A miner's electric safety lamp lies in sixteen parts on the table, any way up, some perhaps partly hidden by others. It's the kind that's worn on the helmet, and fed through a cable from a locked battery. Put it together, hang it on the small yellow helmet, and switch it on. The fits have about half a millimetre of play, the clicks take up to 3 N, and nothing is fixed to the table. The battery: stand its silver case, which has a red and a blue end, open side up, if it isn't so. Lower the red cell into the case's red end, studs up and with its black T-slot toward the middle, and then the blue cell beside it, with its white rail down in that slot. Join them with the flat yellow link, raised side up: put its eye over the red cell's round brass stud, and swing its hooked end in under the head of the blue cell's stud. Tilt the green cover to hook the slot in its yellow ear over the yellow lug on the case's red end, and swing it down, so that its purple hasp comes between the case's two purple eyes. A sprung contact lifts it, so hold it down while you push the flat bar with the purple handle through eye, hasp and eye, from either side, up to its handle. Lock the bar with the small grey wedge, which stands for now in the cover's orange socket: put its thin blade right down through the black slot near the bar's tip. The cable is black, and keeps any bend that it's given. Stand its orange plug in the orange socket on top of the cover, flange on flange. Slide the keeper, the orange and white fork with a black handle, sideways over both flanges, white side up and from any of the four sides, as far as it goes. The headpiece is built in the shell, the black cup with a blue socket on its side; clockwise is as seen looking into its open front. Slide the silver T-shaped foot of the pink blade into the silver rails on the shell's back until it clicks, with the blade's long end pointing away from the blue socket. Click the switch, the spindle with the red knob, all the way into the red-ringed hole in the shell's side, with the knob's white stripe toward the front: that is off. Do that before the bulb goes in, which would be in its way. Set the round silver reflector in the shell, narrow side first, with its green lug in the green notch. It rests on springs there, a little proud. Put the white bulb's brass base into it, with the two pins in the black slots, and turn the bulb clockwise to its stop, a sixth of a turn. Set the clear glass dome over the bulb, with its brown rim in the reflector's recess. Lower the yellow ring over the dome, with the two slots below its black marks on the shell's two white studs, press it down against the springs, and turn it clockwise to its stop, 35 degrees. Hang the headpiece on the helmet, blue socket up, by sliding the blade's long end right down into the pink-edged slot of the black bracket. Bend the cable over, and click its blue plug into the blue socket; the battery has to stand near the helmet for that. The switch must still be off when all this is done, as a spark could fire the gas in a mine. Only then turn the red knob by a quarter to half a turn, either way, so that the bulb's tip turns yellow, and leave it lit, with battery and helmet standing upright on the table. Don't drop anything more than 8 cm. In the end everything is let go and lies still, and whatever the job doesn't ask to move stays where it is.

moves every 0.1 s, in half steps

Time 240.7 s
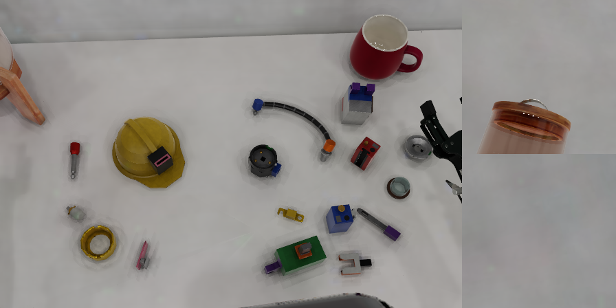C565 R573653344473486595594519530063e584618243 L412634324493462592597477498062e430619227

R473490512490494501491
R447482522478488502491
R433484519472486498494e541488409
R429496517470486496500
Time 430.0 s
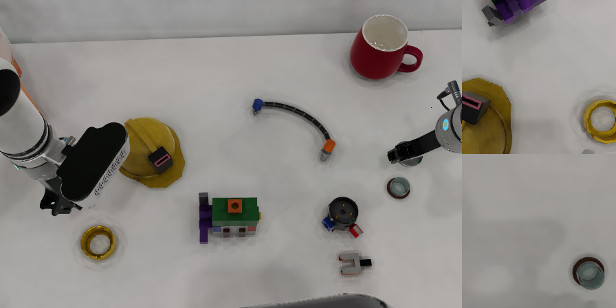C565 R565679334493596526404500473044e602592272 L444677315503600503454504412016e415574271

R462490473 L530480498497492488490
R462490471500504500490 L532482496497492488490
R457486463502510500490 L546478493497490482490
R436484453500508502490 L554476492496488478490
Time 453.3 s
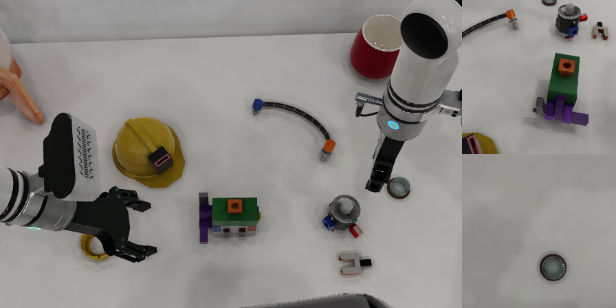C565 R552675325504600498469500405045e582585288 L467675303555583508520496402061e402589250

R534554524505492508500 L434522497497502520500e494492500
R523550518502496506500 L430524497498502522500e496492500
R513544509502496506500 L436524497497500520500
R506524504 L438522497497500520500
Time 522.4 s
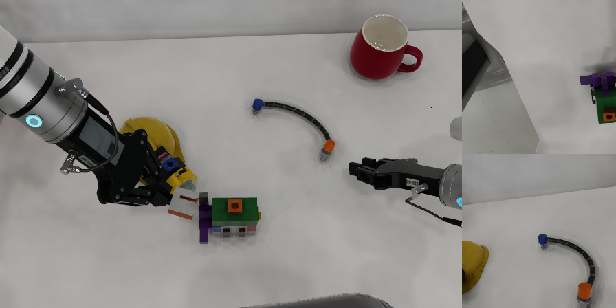C565 R546677329439564546579543544025e609602243 L479637300557579476524513596010e419580271

R495504510
R493502511
R493502511
R493504513
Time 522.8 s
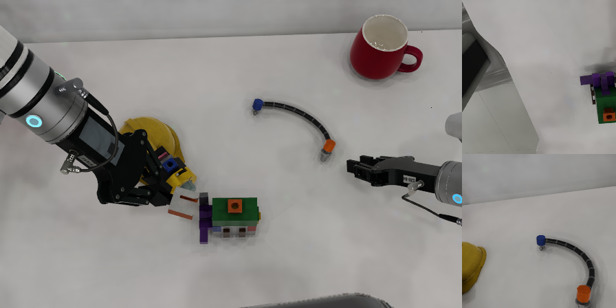C565 R545678331439564546579543544025e608603245 L479637300557579476524513596010e419580271

R493504513
R493502513
R493504513
R493502513
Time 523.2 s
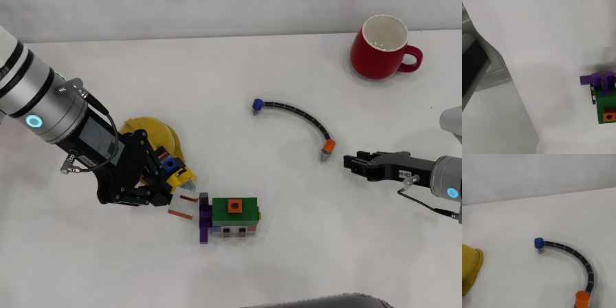C565 R544680333439564546579543544025e606604247 L479637300557579476524513596010e419580271

R491502511
R491502513
R493502513
R493504513
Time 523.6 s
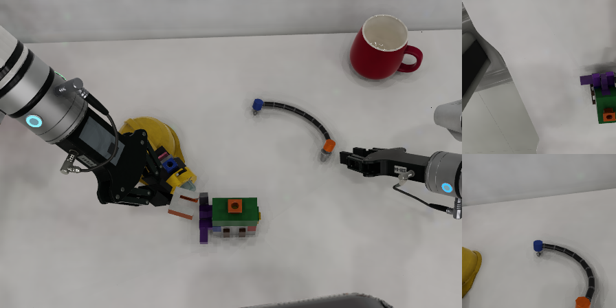C565 R543680336439564547579543544025e605605249 L479637300557579476524513596010e419580271

R493504513
R493502511
R491502511
R491504513
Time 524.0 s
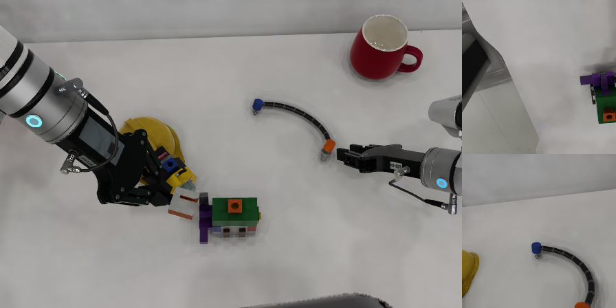C565 R542682338439564546579543544025e603605251 L479637300557579476524513596010e419580271

R493502511
R493502511
R491504513
R491502511
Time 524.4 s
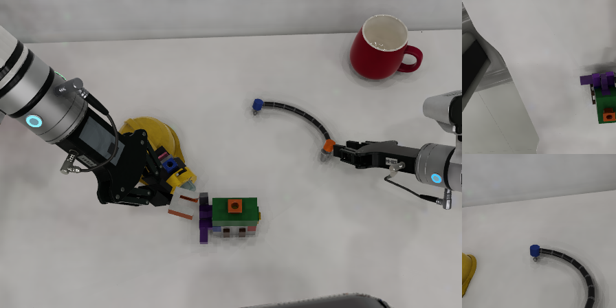C565 R541683340439564546579543544025e601606253 L479637300557579476524513596010e419580271

R491504511
R491506511
R491504509
R488504507
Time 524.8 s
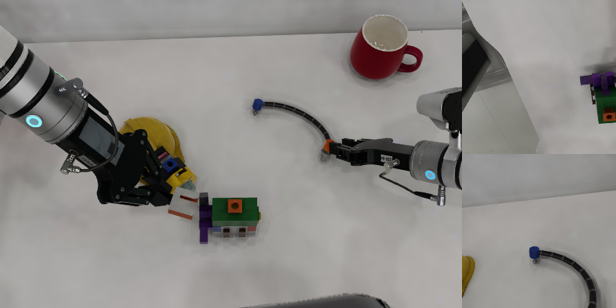C565 R540684341439564546579543544025e599607255 L479637300557579476524513596010e419580271

R489506509
R489504509
R488504507
R488506507
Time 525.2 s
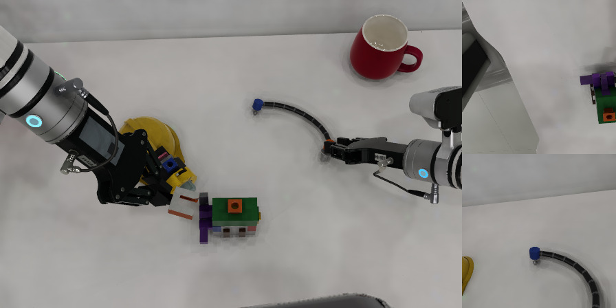C565 R539685342439564546579543544025e598607257 L479637300557579476524513596010e419580271

R490506507
R494502506
R496500504
R498498502500500500483
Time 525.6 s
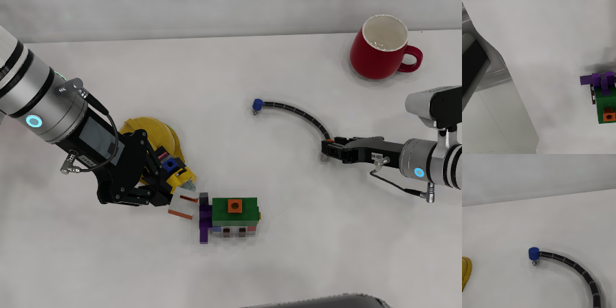C565 R538686343439564546579543544021e596608257 L479637300557579476524513596010e419580271

R498498500500500500483
R498498500502500500490
R500500502502500498493
R500500500500500500493
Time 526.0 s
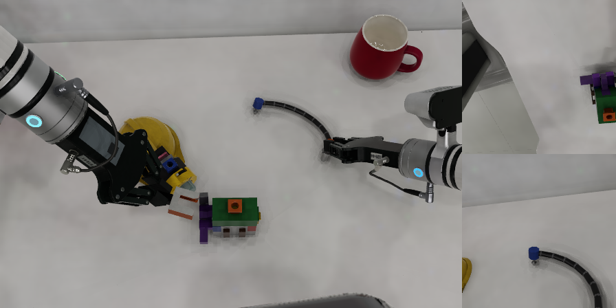C565 R538686343439564547579543544016e596608257 L479637300557579476524513596010e419580271

R498498500500498500493
hold
hold
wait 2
R500474500
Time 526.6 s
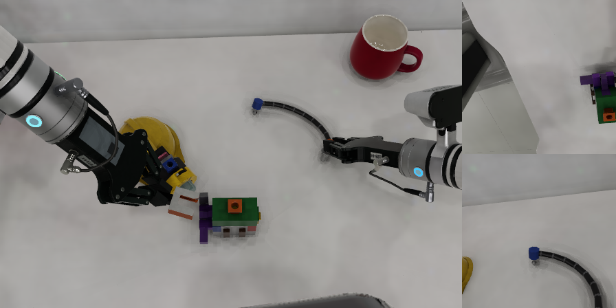C565 R537685343439564546579543544016e597607257 L479637300557579476524513596010e419580271

R500448500
R487440487508494495490
R474446474514490493490
R459458461518486495490
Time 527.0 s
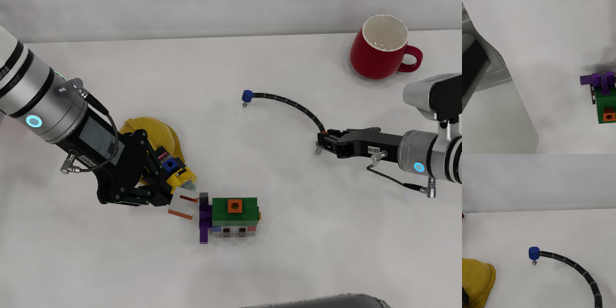C565 R532674340438563547577539550016e604603255 L479637300557579476524513596010e419580271

R457466459520486495490
R455474457518486495490
R453474459518486495490
R451474458518486495490
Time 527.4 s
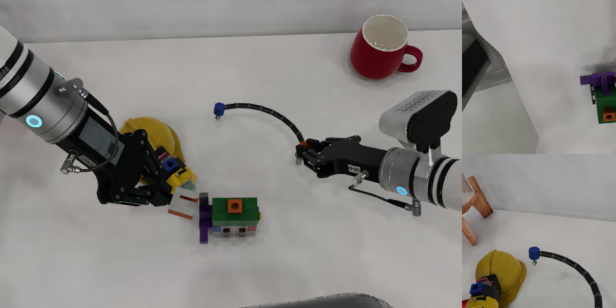C565 R523668332436559549573529561016e606603250 L479637300557579476524513596010e419580271

R451474458518484495490
R449472460520484495490
R447472458520486495490
R446474454518486495490
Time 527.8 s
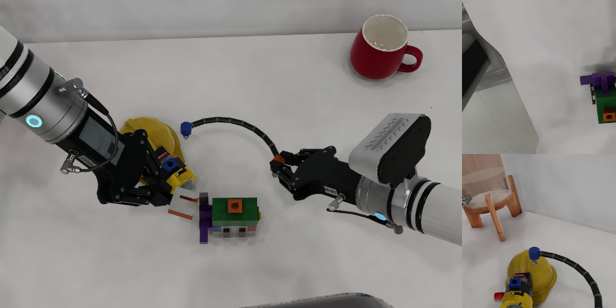C565 R512662323433555549567516573016e605606244 L479637300557579476524513596010e419580271

R449474456516486497490
R451474460516486497490
R455480461514488497490
R472488476508494497490
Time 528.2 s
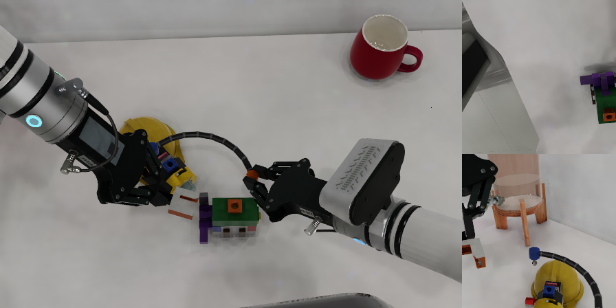C565 R504657316430552549560506580016e601610239 L479637300557579476524513596010e419580271

R476498480506496498490
R477504482508494497490
R474504478508492499490
R485502487506496500490
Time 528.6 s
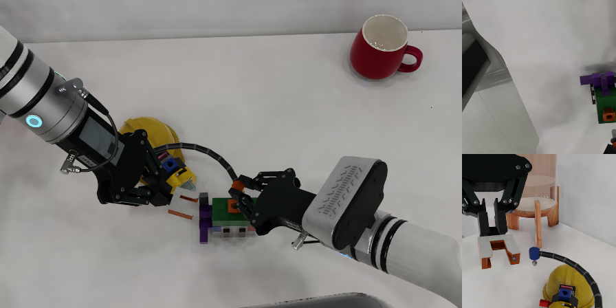C565 R499657312428550549557501582016e599612237 L479637300557579476524513596010e419580271

R494510494
R498516498
R500518498
R498516498
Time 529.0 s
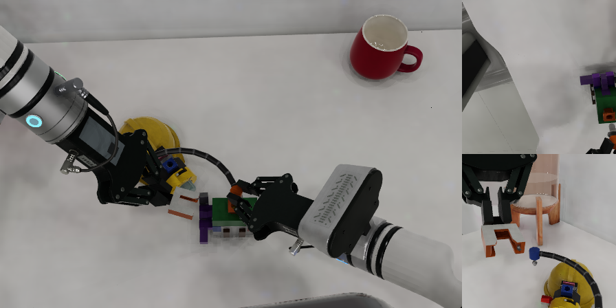C565 R499660312429550549557500582016e599612236 L479637300557579476524513596010e419580271

R498516500
R498516500
R498510500
R500504498
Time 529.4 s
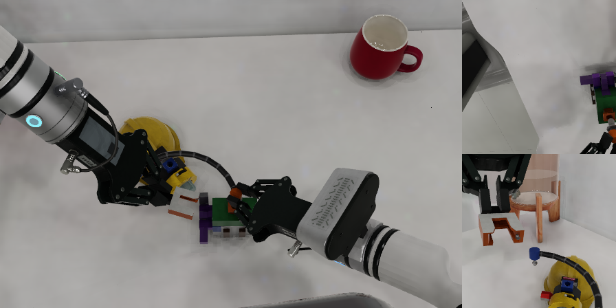C565 R499662312429550549557501582016e598612237 L479637300557579476524513596010e419580271

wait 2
R498502498
R498504498498500498490
R500504498
hold
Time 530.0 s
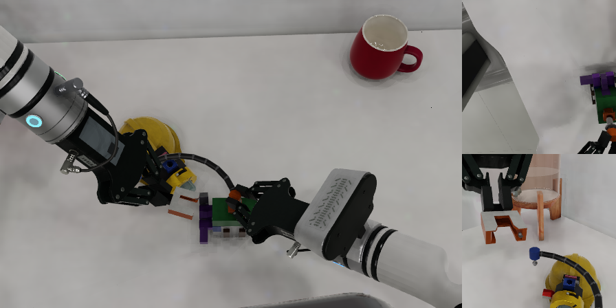C565 R498663312429551548557501582016e598612237 L479637300557579476524513596010e419580271

R500500502
hold
R500502502
R500504502
R500506502
R500504500
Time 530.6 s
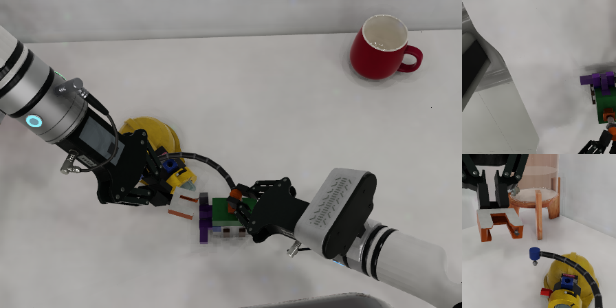C565 R499663312429551549557501582016e598612237 L479637300557579476524513596010e419580271

R498504498
R498506500
R500506500
R498506498
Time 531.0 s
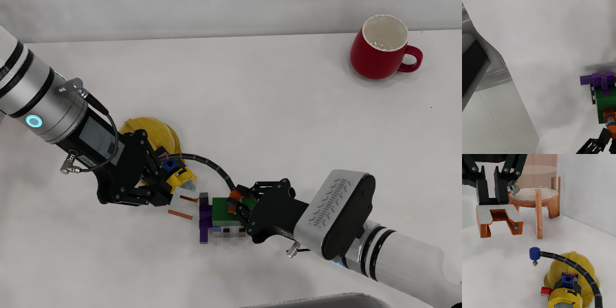C565 R499664312429551549557501582016e598612237 L479637300557579476524513596010e419580271

R500510498
R500514500
R500514500
R500512500
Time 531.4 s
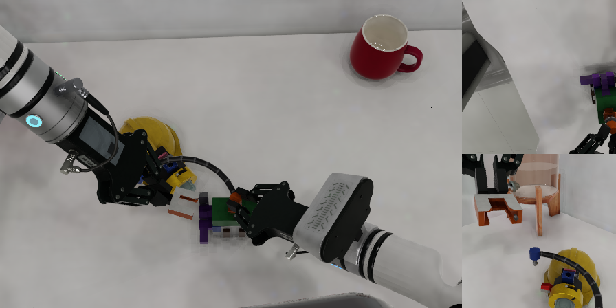C565 R498667312429551549557501582016e598612238 L479637300557579476524513596010e419580271

R500508500
R500506500
R500506500
R500506500
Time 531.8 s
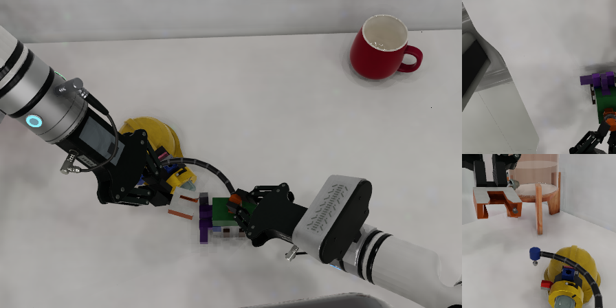C565 R498668312429551549557501582016e598612238 L479637300557579476524513596010e419580271

hold
hold
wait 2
L503524508504494498491
L505550518506488494491
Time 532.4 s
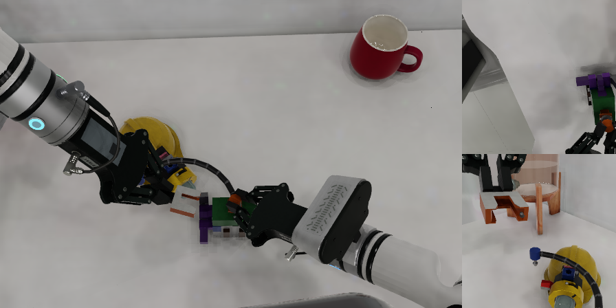C565 R498668312429551549557501582015e598612239 L480640302558578479522510597010e419582270

L505568520505484492491
L505570520505482492491
L505562516504484494491
L507562518504486494491
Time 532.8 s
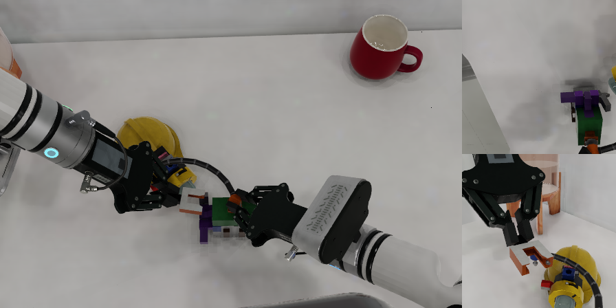C565 R498668312429551549557501582015e598612239 L480653306564576489511505599010e418591264

L509566519505484492491
L507560516504486494491
L507550512504488494491
L511540511504490496491
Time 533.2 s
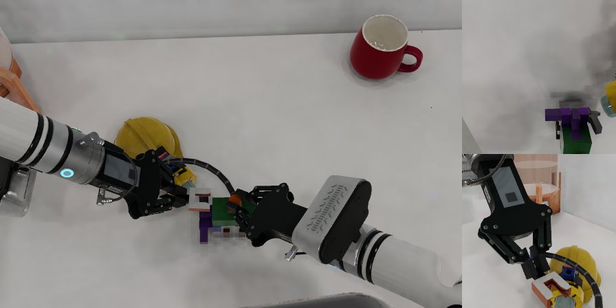C565 R498668312429551549557501582015e598612239 L482664310568573498502501600010e420597260

L509538507502492496491
L506522504
L506516502
L510516503500498500491
